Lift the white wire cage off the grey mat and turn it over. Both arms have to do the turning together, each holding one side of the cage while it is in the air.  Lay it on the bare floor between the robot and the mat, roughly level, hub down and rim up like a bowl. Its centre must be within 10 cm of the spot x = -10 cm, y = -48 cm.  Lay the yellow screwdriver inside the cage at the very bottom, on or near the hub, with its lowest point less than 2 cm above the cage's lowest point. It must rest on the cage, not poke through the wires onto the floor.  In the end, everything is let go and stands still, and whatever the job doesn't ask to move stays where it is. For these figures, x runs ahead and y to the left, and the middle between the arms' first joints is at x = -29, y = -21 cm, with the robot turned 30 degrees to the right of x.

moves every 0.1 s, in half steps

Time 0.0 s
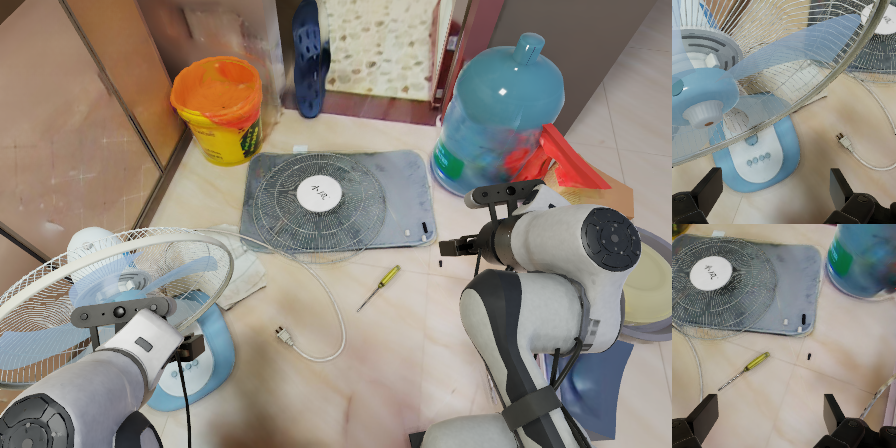C559 R558674342491588546598501517088e567627191 L424673294492588546599502514088e466661157

R490526513489504508460
R480552525479508515460
R477560531475510518460
R467572541470512523474
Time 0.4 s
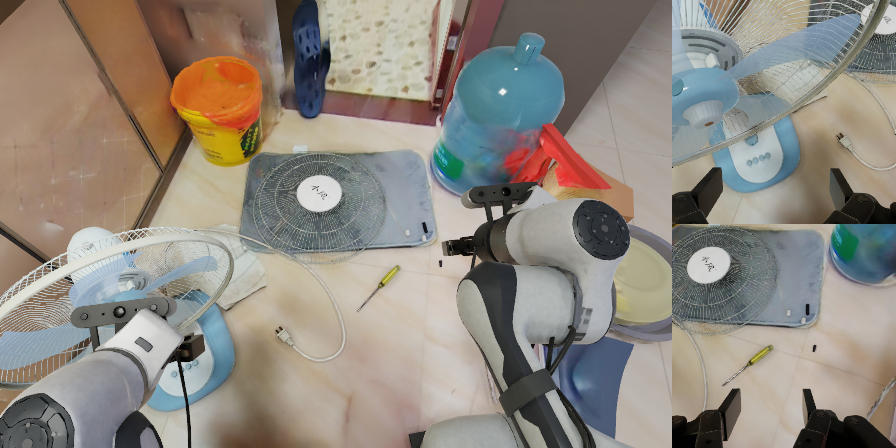C559 R557680342488591540599506514051e567622195 L424673294492588546599502514088e466661157

R462576548468514525491
R464560549472514524500
R463562553470516521500
R463564555469520519500
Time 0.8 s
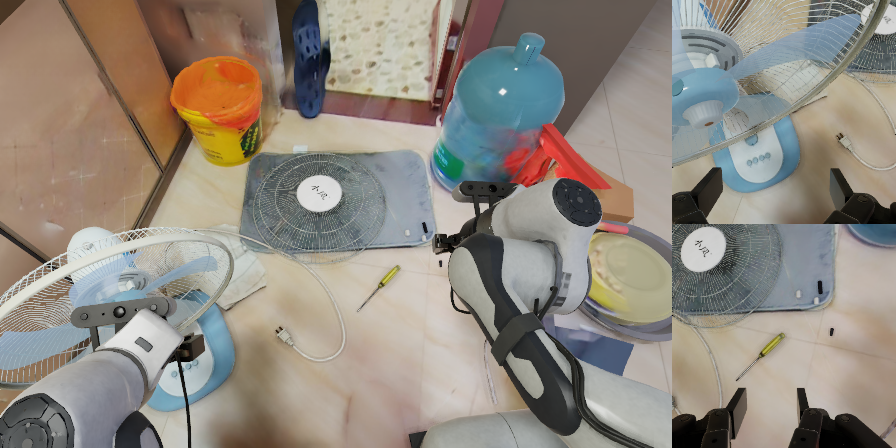C559 R554690346483594529598516507046e568612207 L424673294492588546599502514088e466661157

R466556549471518518500
R463562551469522515500
R461566552468524513500
R466558549472522512500
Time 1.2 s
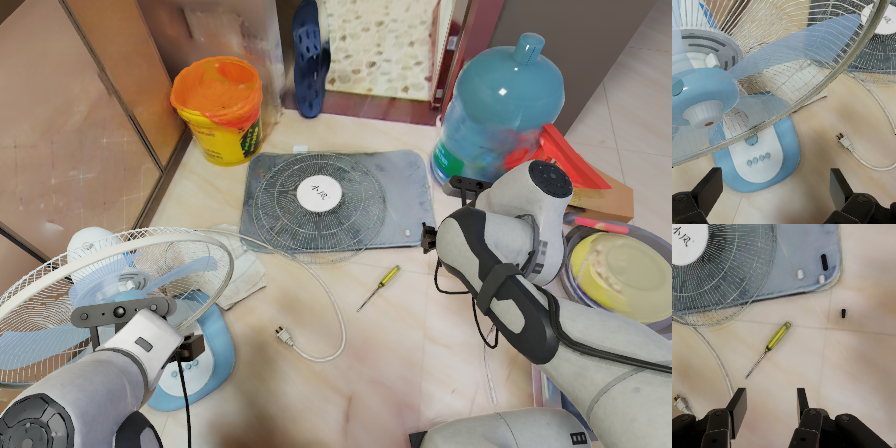C559 R550700350479596516597522495046e568604223 L424673294492588546599502514088e466661157

R463566551470524509500
R461570552468526507500
R464562549473524506500
R461568550471526503500
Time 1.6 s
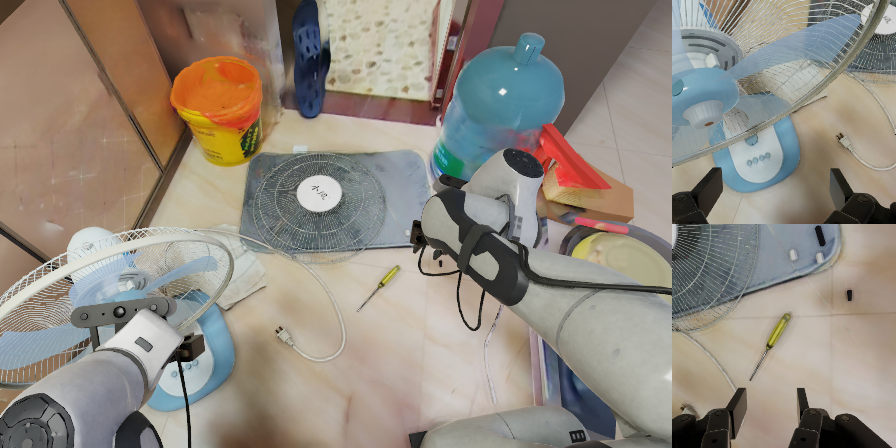C559 R546712355477597503595523479046e565599242 L424673294492588546599502514088e466661157

R459574550471528501500
R462564545476526500500
R460572544474528498500
R458576544472530497500
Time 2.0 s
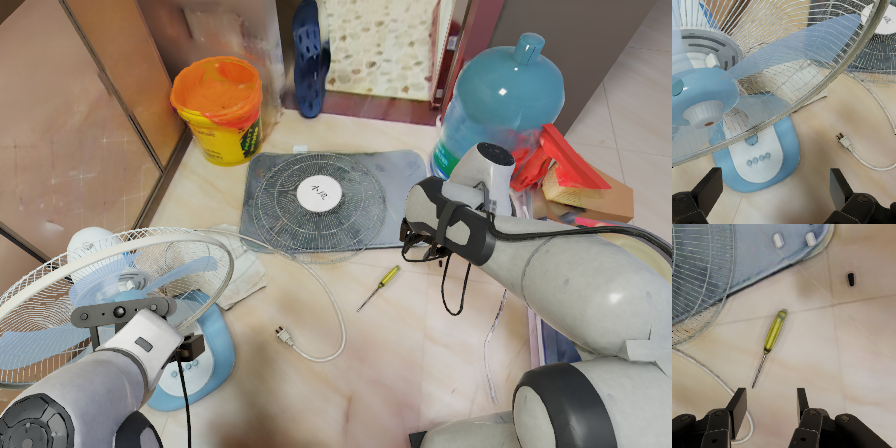C559 R542722359479597493592517464046e562598258 L424673294492588546599502514088e466661157

R463564541478526498500
R463572539476526496500
R463578539476528496500
R466564533480524497500
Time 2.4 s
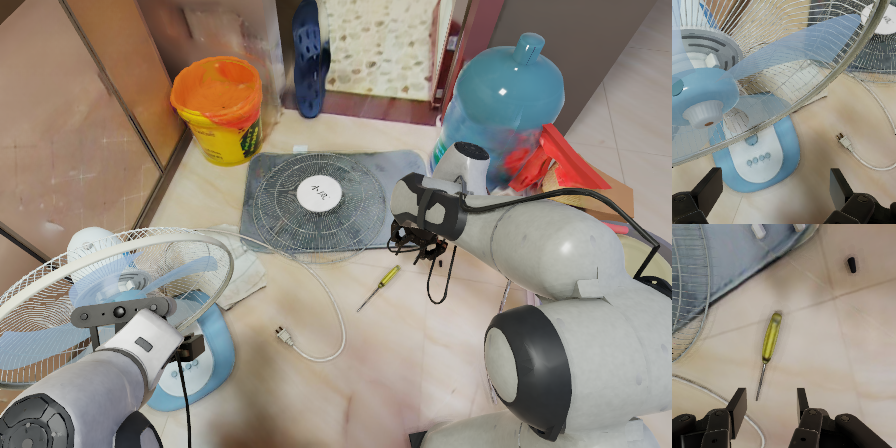C559 R539733362481597484587509452046e559600273 L424673294492588546599502514088e466661157

R467566529482524497500
R469562527485524495500
R472558524487522496500
R474542522492518499500
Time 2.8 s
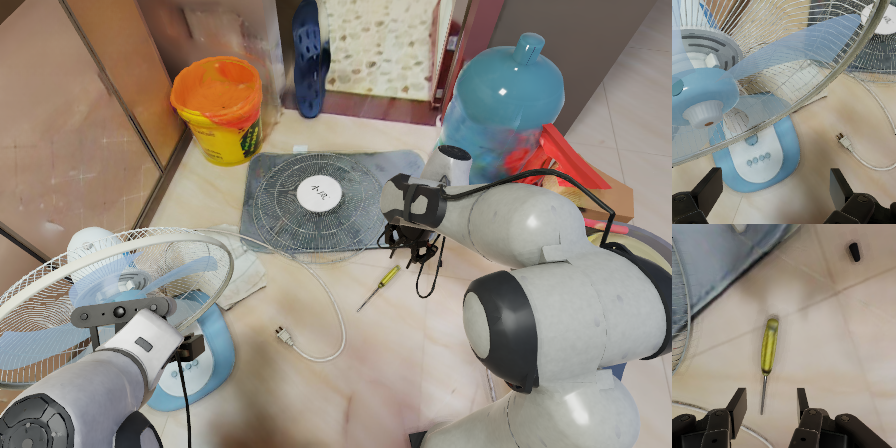C559 R537742364482596478582502443046e556603283 L424673294492588546599502514088e466661157

R476538520494516499500
R479532517496514499500
R479528515496512499500
R480524513496512499500
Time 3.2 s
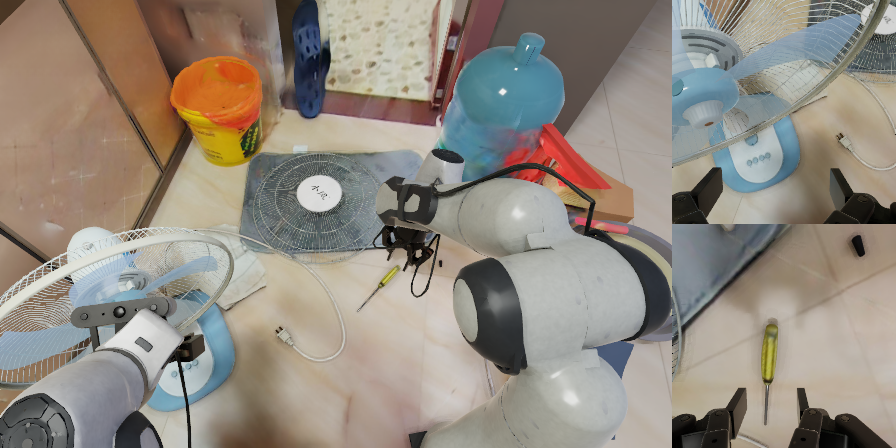C559 R536747364483595476580499439046e555605288 L424673294492588546599502514088e466661157

R479522515498512500500
R481522515498510502500
R482522513498510502500
R482522513498510502500
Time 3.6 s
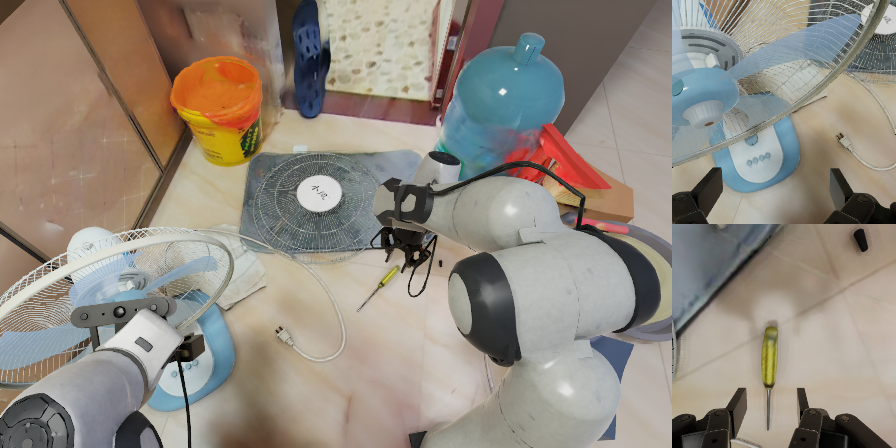C559 R535750364483595474578497437046e554607290 L424673294492588546599502514088e466661157

R484518514498510500500
R484512514500508500500
R484506514500506502500
R484502514
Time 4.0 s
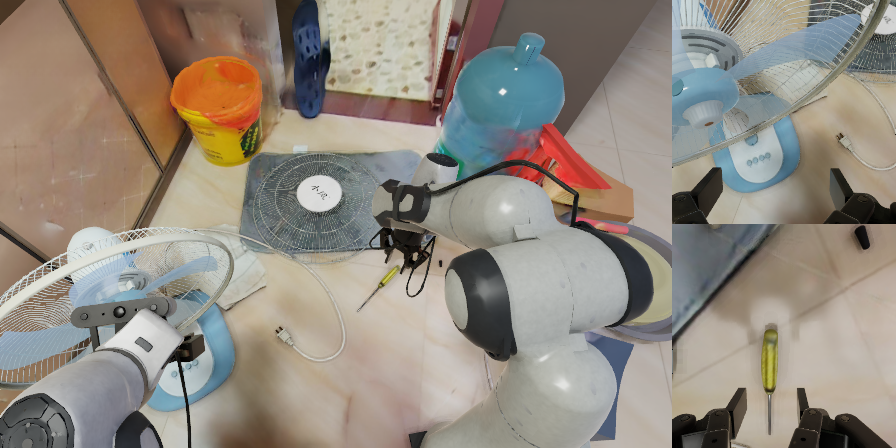C559 R535751365483595474577496436046e554608292 L424673294492588546599502514088e466661157

R486500512
R486500512
R487502508
R491502505
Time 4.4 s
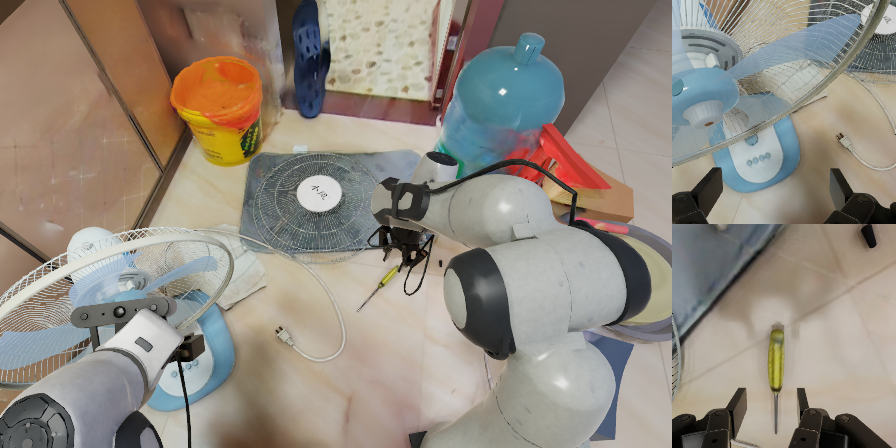C559 R534751366482595475576497435046e554608292 L424673294492588546599502514088e466661157

R495502503
R498502502
hold
hold
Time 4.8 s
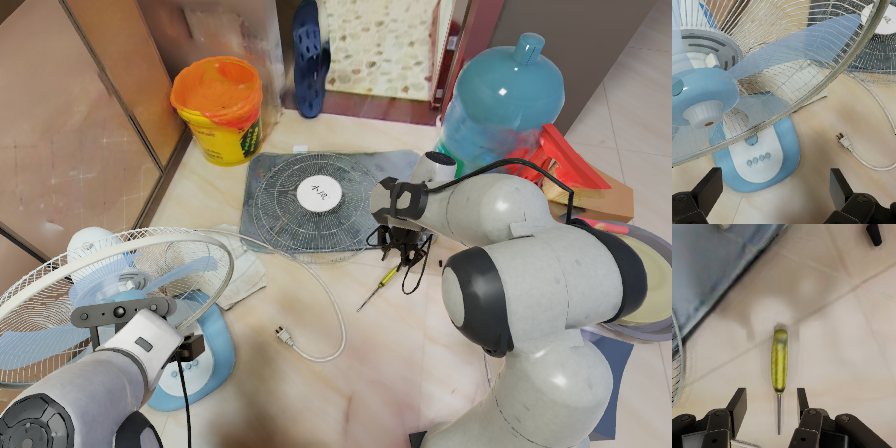C559 R533752366481595474575497434046e553608293 L424673294492588546599502514088e466661157

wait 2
R500504498502500500494
R501510496502500500494
R501516496502500500494
R501522494
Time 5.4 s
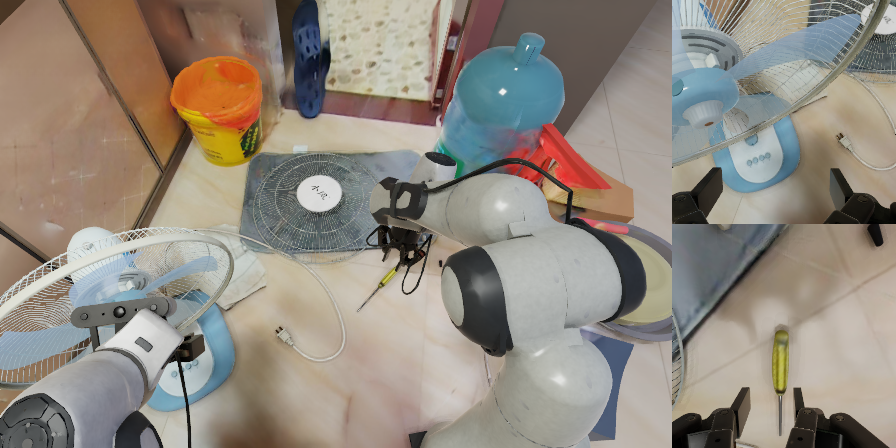C559 R533752367481595475575497434040e553609293 L424673294492588546599502514088e466661157

R501526492500500500500
R501526492
R501526492
R501524492502500500500
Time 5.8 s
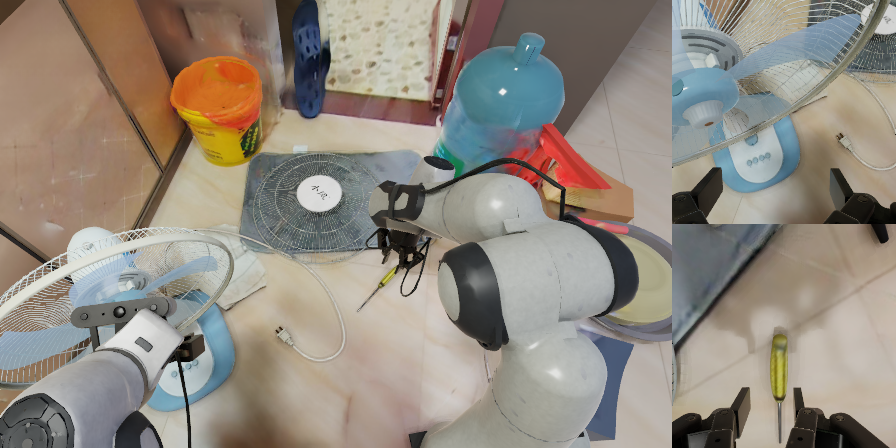C559 R533756366481595474574497433040e553610295 L424673294492588546599502514088e466661157

R501522494
R501518492
R501518492
R502520490
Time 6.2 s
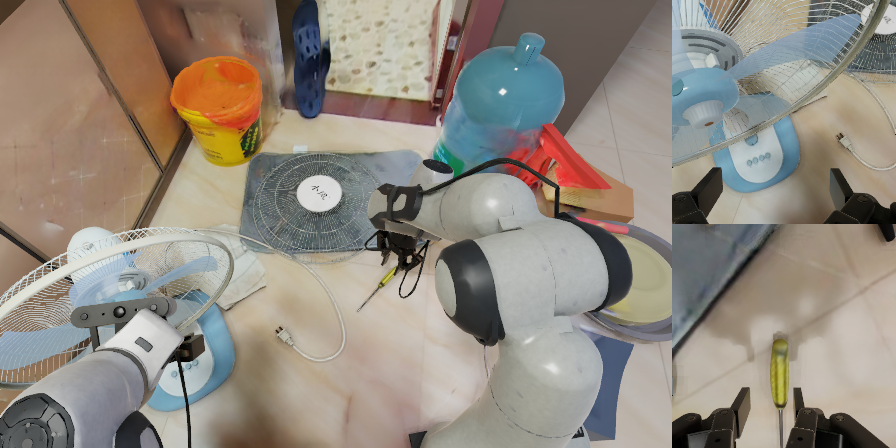C559 R533758366481595475574496432040e552611297 L424673294492588546599502514088e466661157

R502520490502500500500
R502522490
R502524488
R502524488
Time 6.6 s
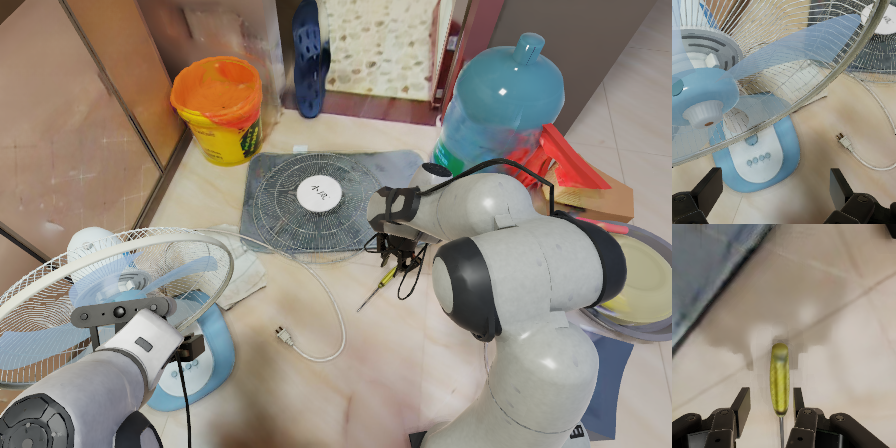C559 R532761366481595475573496431040e552612298 L424673294492588546599502514088e466661157

R502524488
R502524488
R502522490
R502520490
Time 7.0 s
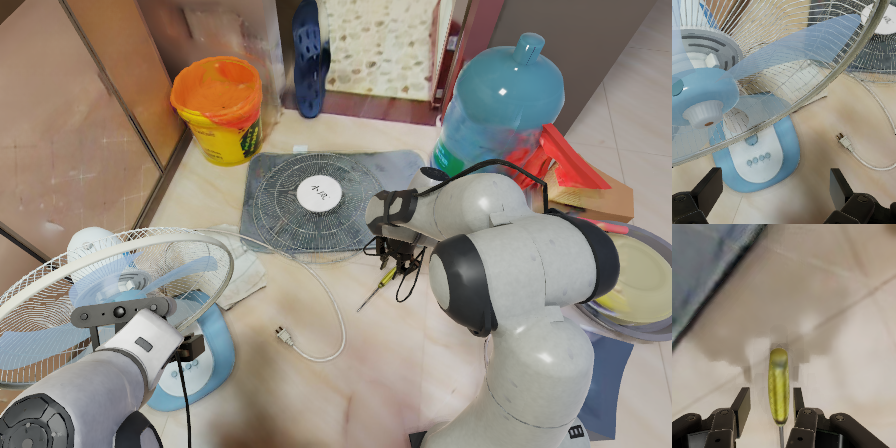C559 R532764366481595475572496431040e551613300 L424673294492588546599502514088e466661157

R502520490
R500520490
R502518490
R502518490
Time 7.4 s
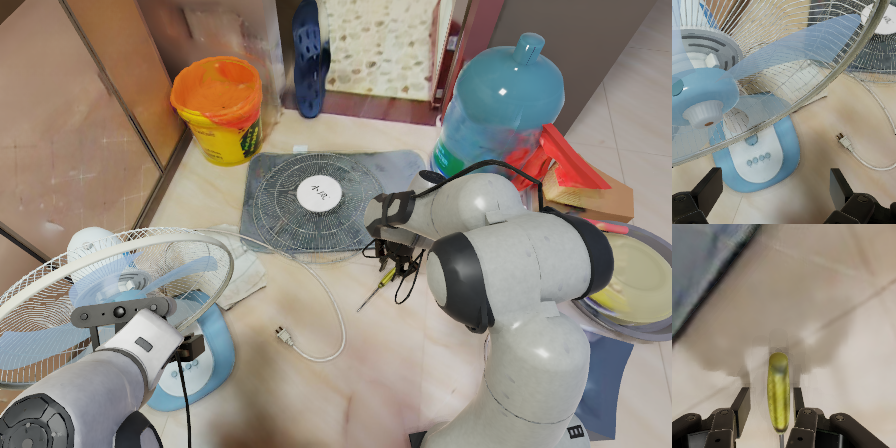C559 R532767365481595475572496431040e551614302 L424673294492588546599502514088e466661157

R502516490
R502516490
R501514492
R503514492
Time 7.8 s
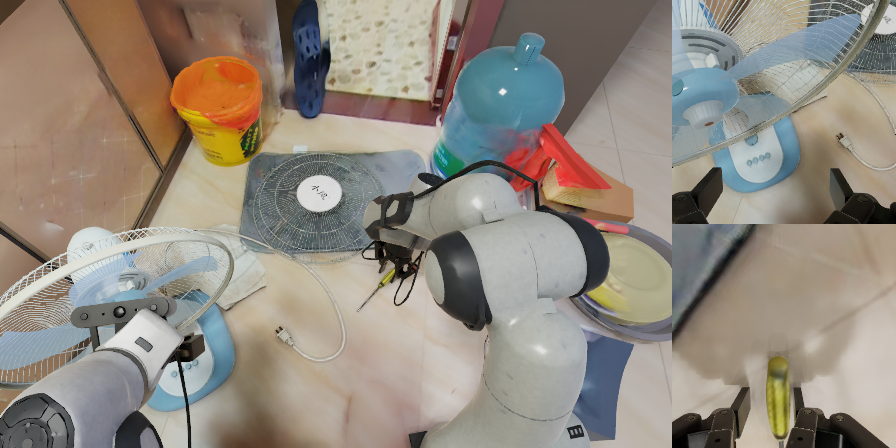C559 R532768365481595475572496431040e550615303 L424673294492588546599502514088e466661157

R503514492
R500500500500500500500
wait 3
R500496500
R500490500
R500492498
R500494498
R501494496500500500460
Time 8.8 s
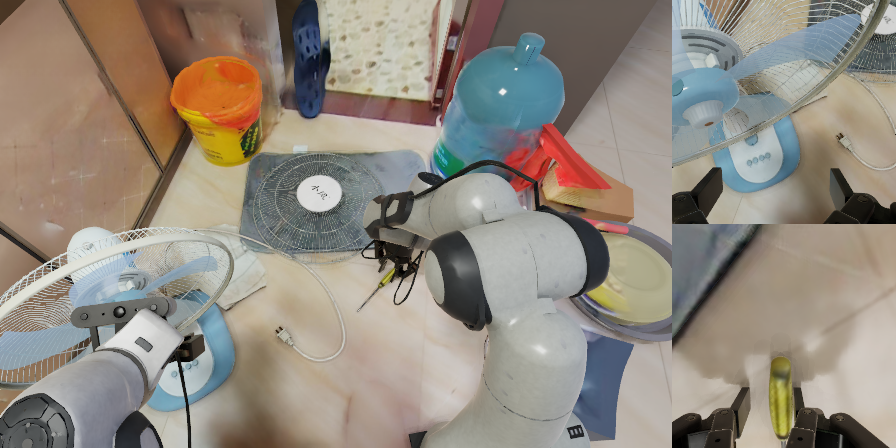C559 R532768366481595475572496431040e550615303 L424673294492588546599502514088e466661157

R501494496500500500460
R501494496500500500460
R501494496500500500476
R501496494500500500483
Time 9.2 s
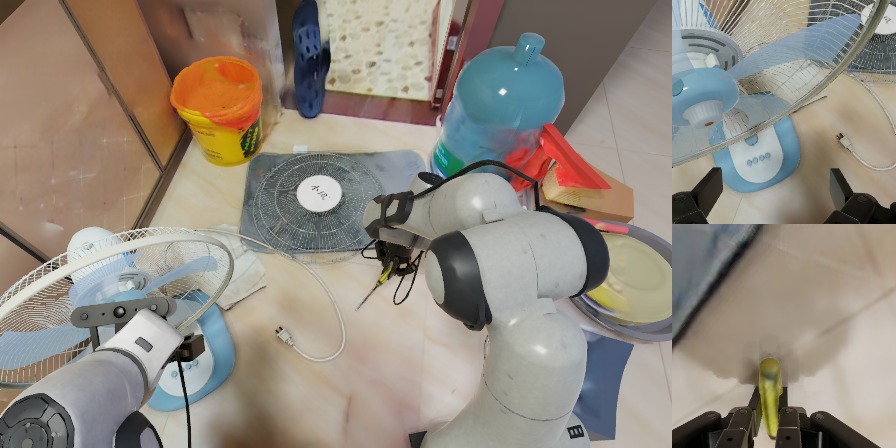C559 R531768366481595475572496430017e550615302 L424673294492588546599502514088e466661157

R501496494500500500483
R501496494500498500483
R501496494
R501496494
R503496494
R503496494
R503494494
R503494494
R503494496
R503496496
R502496500
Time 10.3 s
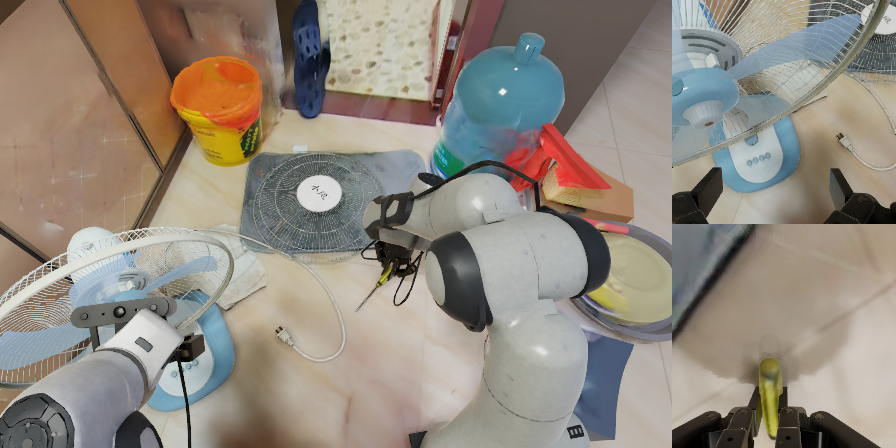C559 R531768365481595475572496431017e550615302 L424673294492588546599502514088e466661157

R502496500
hold
hold
hold
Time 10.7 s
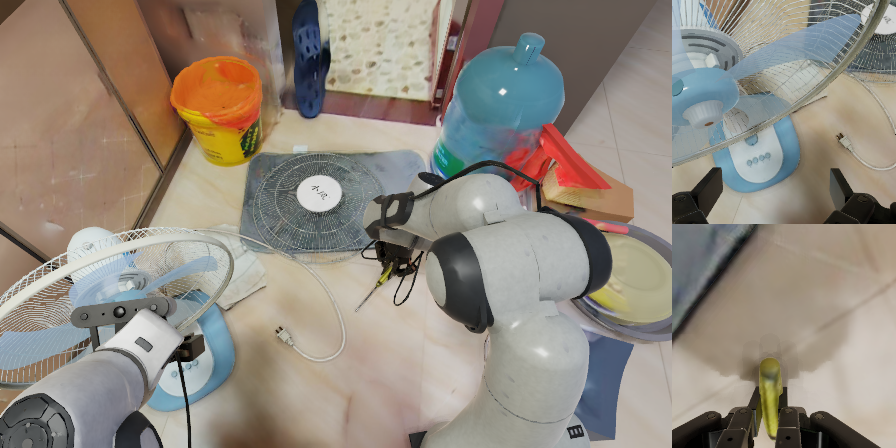C559 R531767365481595475572496431017e551614302 L424673294492588546599502514088e466661157

hold
hold
R502492500
R502484500
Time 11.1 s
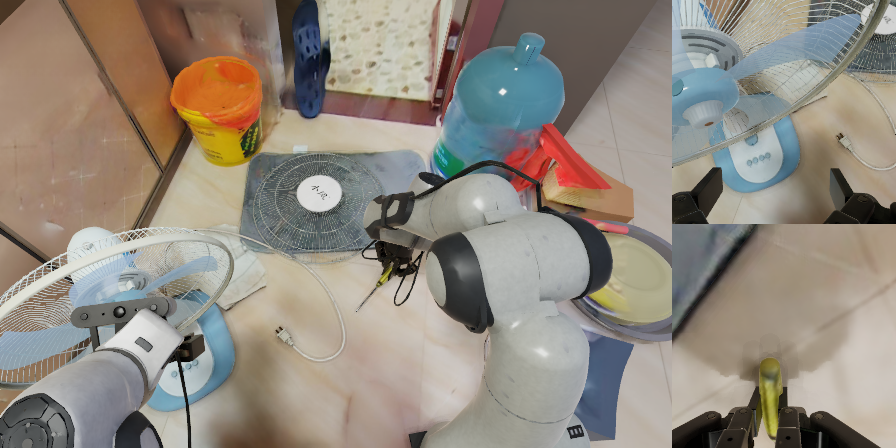C559 R532767365481595475572496431017e551614301 L424673294492588546599502514088e466661157

R513466506
R524452512500496500490
R549448524500490498490
R569450536500486498490
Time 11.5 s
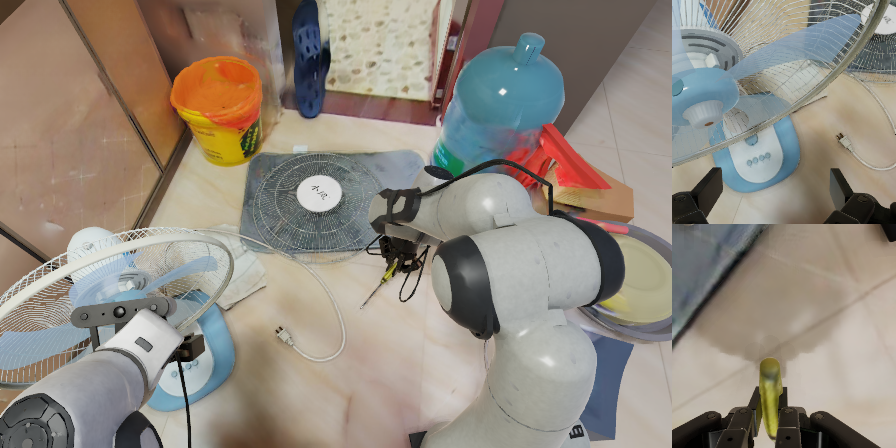C559 R535761366481595474574496433017e552612299 L424673294492588546599502514088e466661157

R563464535500488498490
R570480542500488500490
R578490545498486500490
R579498547498484500490
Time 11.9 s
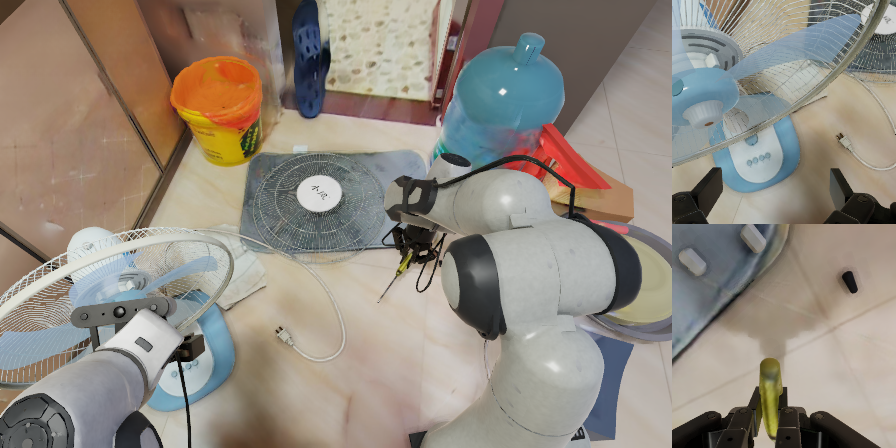C559 R545756369483595474578497438017e555611298 L424673294492588546599502514088e466661157

R587504553498484498490
R590512559498482498490
R588520559498482498490
R591530561496482497490
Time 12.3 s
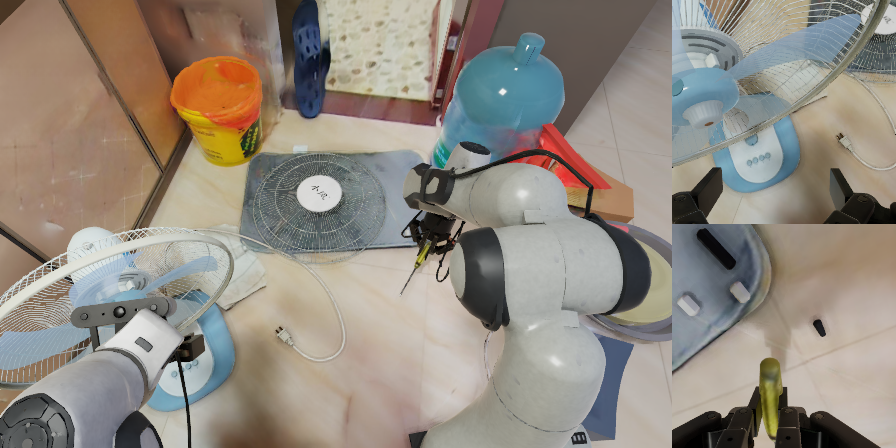C559 R557753375485595474583498444017e558612300 L424673294492588546599502514088e466661157

R593536564496482497490
R587538561496482497490
R589542561496482497490
R586546558496482497490
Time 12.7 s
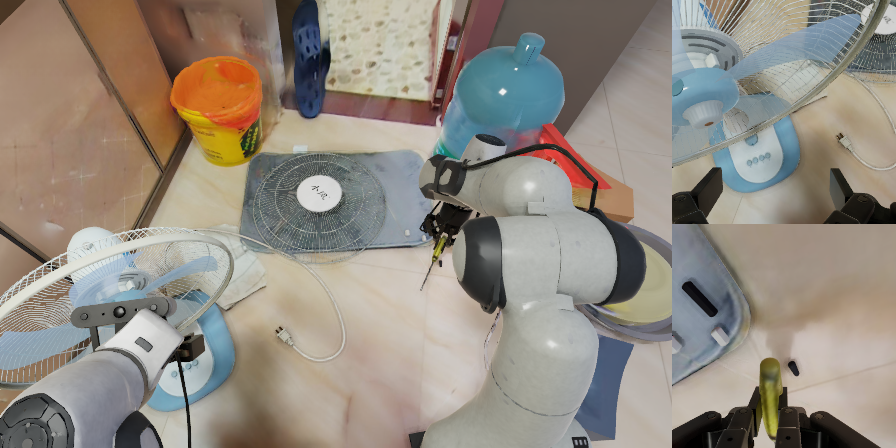C559 R569755380487595472587498451017e561616305 L424673294492588546599502514088e466661157

R575544553496484497490
R565548547496488497490
R554550543496490497490
R547550538496490497490
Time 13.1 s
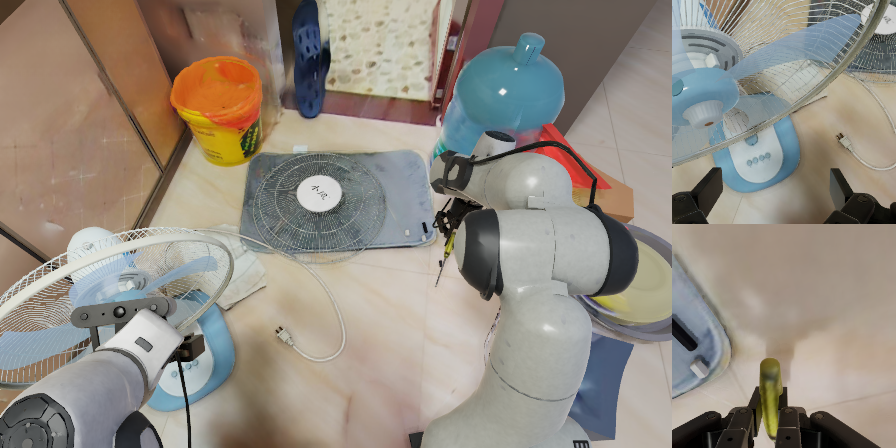C559 R577758385489595472590498456017e563620310 L424673294492588546599502514088e466661157

R533542532496492497490
R528542527496494497490
R522542524496496497490
R521540520
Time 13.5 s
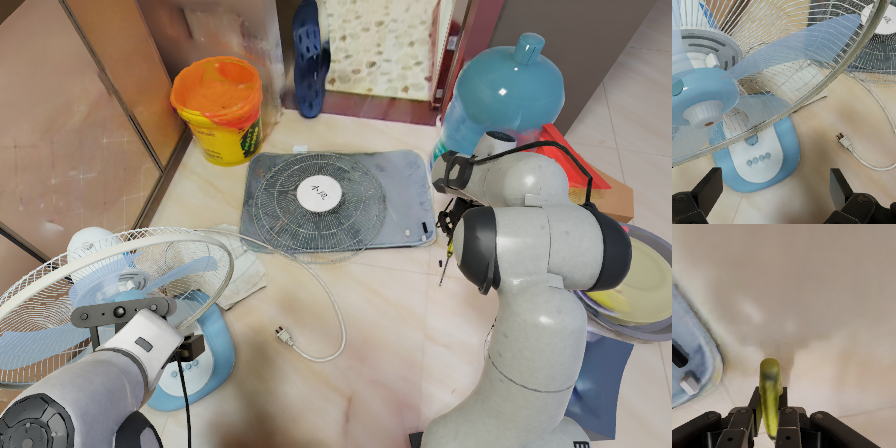C559 R580761386490595471591497458017e564623312 L424673294492588546599502514088e466661157

R519542519
R517542517
R516542517
R515540519
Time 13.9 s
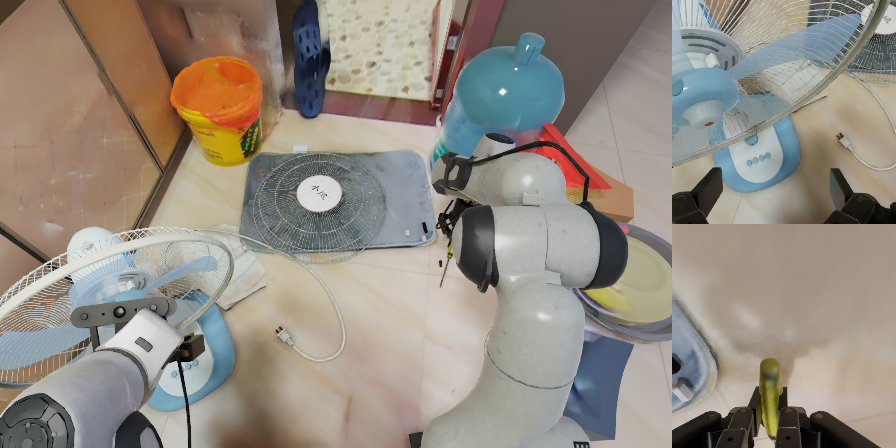C559 R580763386490595470591497458017e564624314 L424673294492588546599502514088e466661157

R515540519
R515538521
R513536520
R513534522
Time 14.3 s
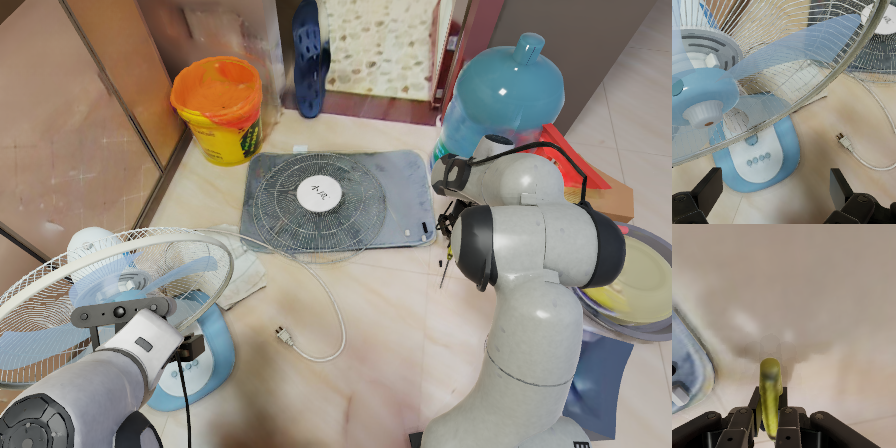C559 R580764386490595469591496458017e564625314 L424673294492588546599502514088e466661157

R513532522
R513530522
R513530520
R513530520
R511528518
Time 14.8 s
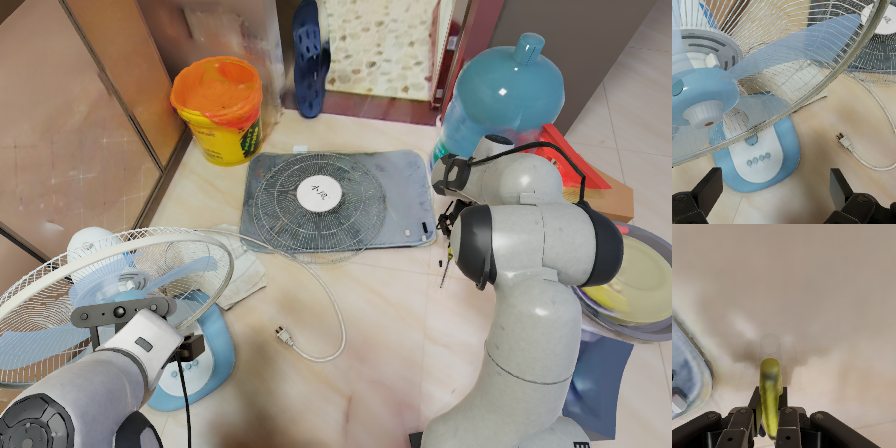C559 R582766387490595469591496459017e564626315 L424673294492588546599502514088e466661157

R508524515
R502514511
R499504506
hold
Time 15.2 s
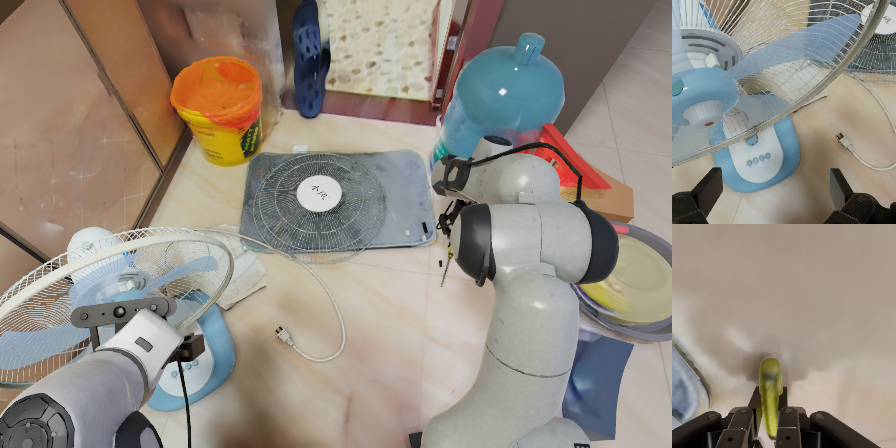C559 R582768389491595470591496459016e565629318 L424673294492588546599502514088e466661157

R496498497
R497498495
R497498495
R497498495
R497498495
R497498495
R497498495
R497498495
R497498495
R497498495
R497498495
R499498496500500500523 L527496486496492499473
R499496496500500500523 L553492472490482496473
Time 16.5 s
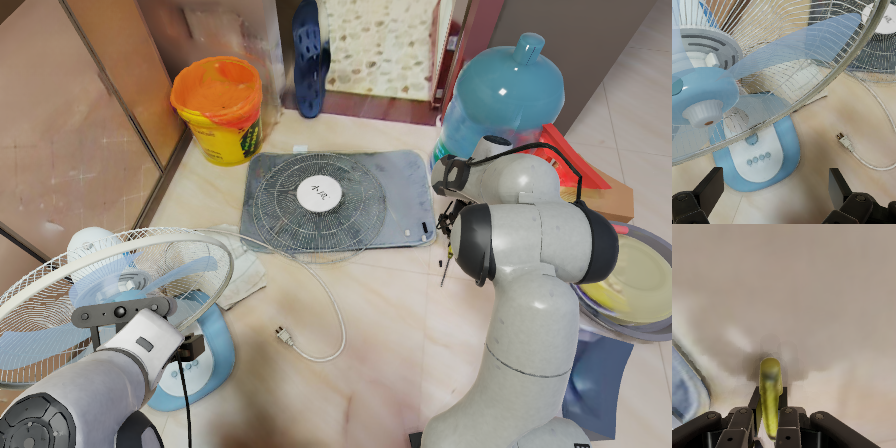C559 R582768389491595470591496459020e565629317 L425673294491589545599502516078e467661158

R499496496500500500523 L578488458487474496475
R499496496500500500516 L569482463490478496491
R498488498 L575482464493476495500
R500480500 L585486465495474491500
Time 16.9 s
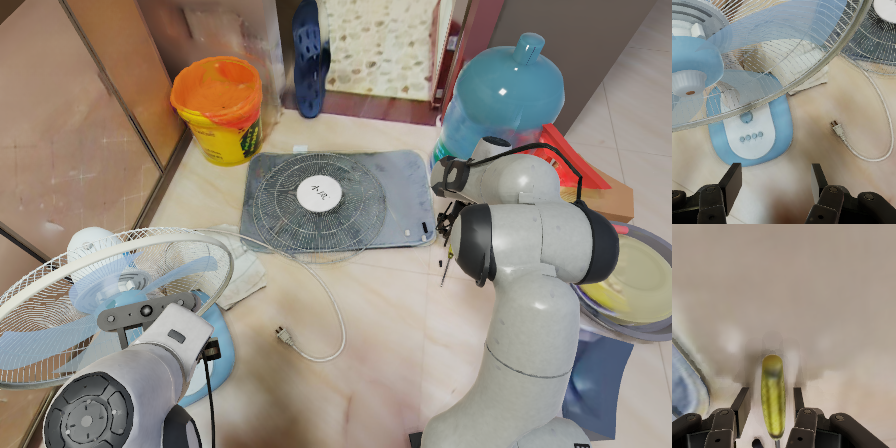C559 R582768389491595470591496460040e565629317 L434673290488592537596502527061e470660158

R502472500 L597490461494470489500
R502474502 L576490470497478493500
R502460500 L577494474497476491500e489522492
R502450498 L585500477500474490500e485518492
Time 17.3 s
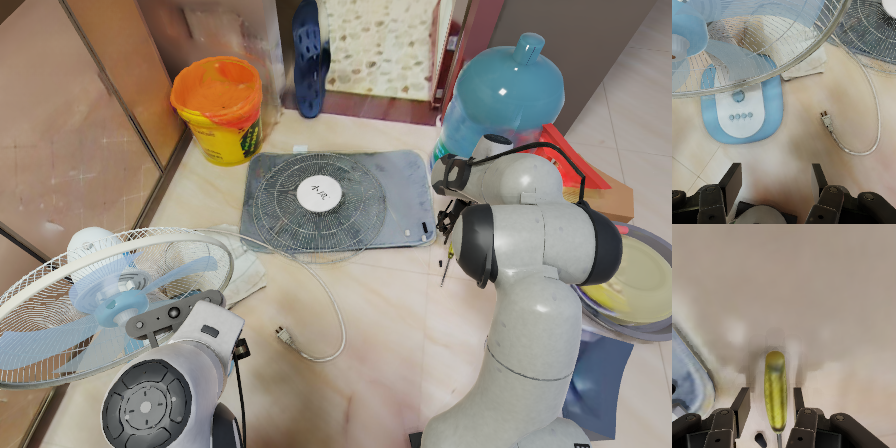C559 R582766389491595471591497459040e565627316 L445673287487594532592500539061e472661159

R503440496 L599506478498472486500
R499436494 L608510483499470484500
R495438491498502502500 L607512489499468484500
R492444489 L604514495499466484500e494496499
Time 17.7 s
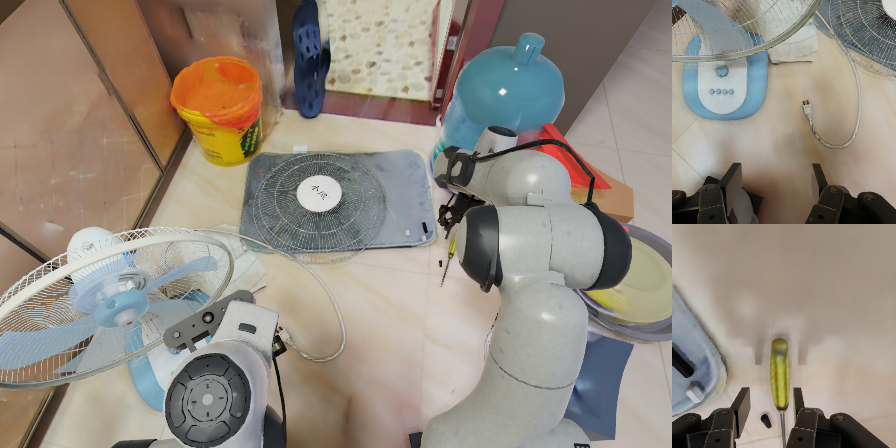C559 R581759390490595472591498459040e565624313 L460675286489595529585493552061e472662159

R494458489 L572510495500476488500e480490497
R490464488497502504500 L573512502498478486500
R485466492 L584518508499478480500
R483466493499502506500 L597522516498474477500
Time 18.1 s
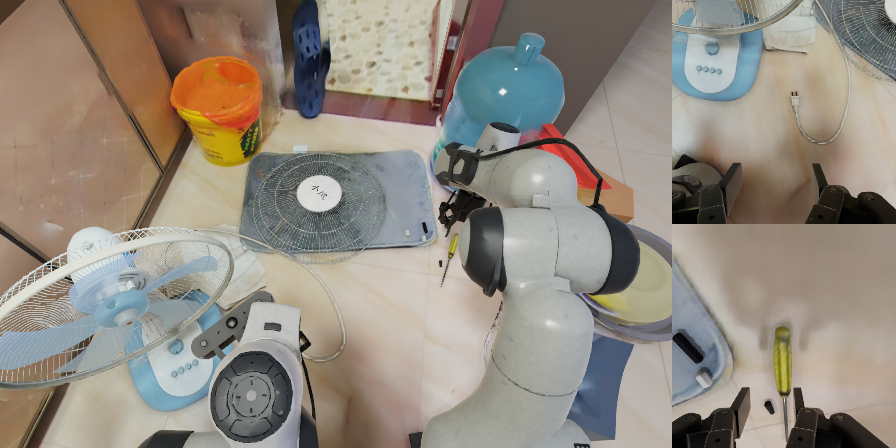C559 R580755389489596473591498459040e565622311 L468677286491595529579489561061e471662158

R485470493497502506500 L574516516499478484500e481460505
R483468495499504508486 L573516526501478484500e483452507
R481468495498506510486 L578520533501478482500
R476468498500506512486 L593526537500476476500
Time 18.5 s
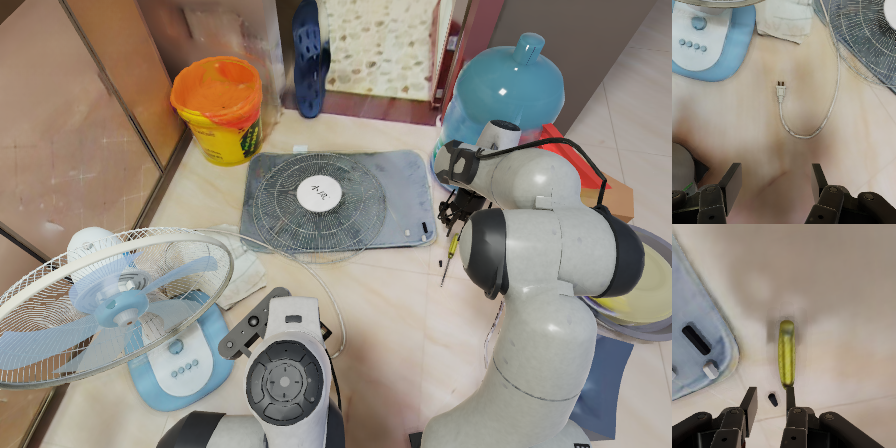C559 R579753389489596473591499459027e565620309 L480682290496596529569481570061e471658159

R478472498498506512500 L572522528499482482500
R476472500500506514500 L569524536499482482500e499452516
R473474502499508516500 L570524544501480480500e505450519
R471474503501508518500 L581528552502478476500
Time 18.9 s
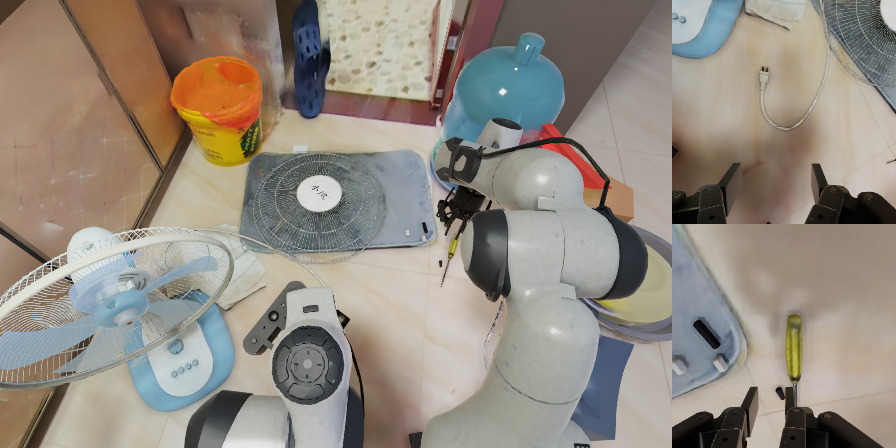C559 R577751389487595474591501458026e565619308 L488685294501595530561476575061e472654161

R475476502499506516500 L564524541501482482500
R475476502501506516500 L561526546499482482500
R475476502501506518500 L560526554501482480500
R471476503501506520500 L566528565502480476500
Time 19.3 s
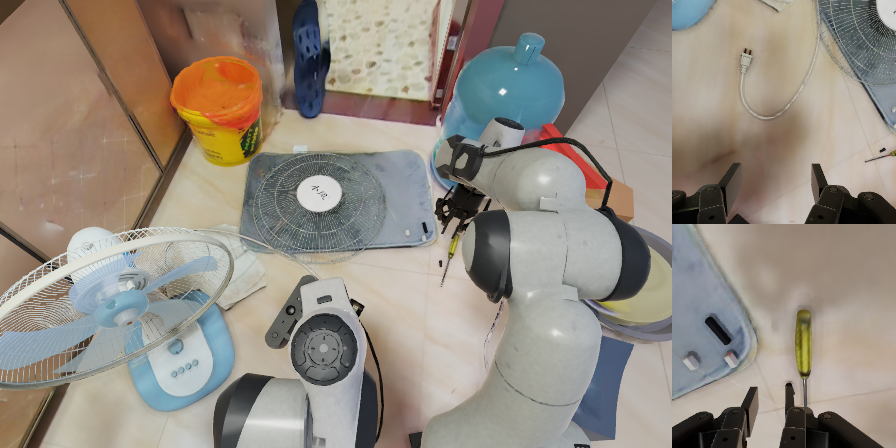C559 R574750389482595475589505455026e565618308 L498691302508595532552469580061e474648164

R477478502501504518500 L552522555501482482500
R477480504501504520500 L549524561499484482500
R475480506501504520500 L552522567499484480500
R470480507502504523500 L556526578502484476500
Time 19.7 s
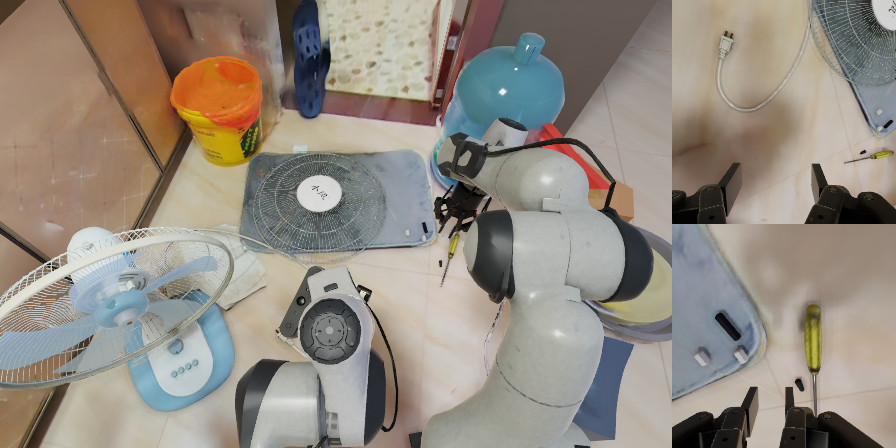C559 R572749389477594476588509453026e566618307 L505695310513593534543464583061e479643169

R474482508501504518500 L547522562499486480500
R474482510501504518500 L542524568499488480500
R474484510501504520500 L543524574499488480500e545442572
R470484511503504521500 L545526586500488478500e547436585
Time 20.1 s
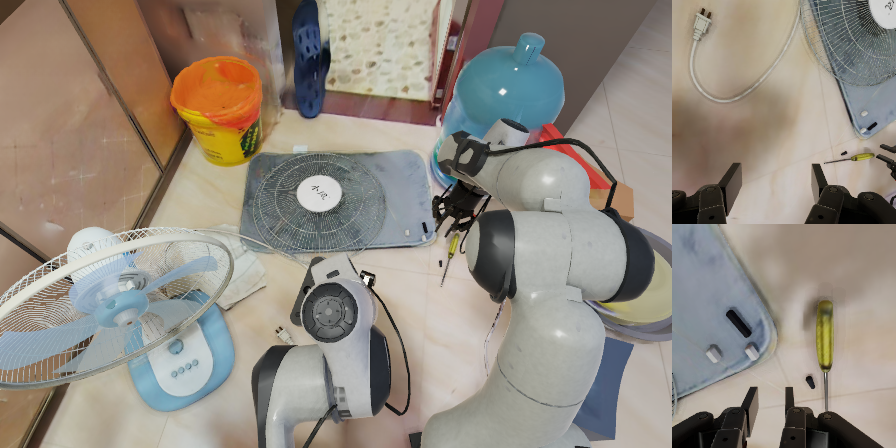C559 R569749390473593477586513451026e566618307 L510700319519591536534460585061e485636176

R476484510503502519500 L535520571499492482500
R476486512501504518500 L530520578499496482500
R473488514501504520500 L529520584499498480500
R471490514501504520500 L529524594500500478500
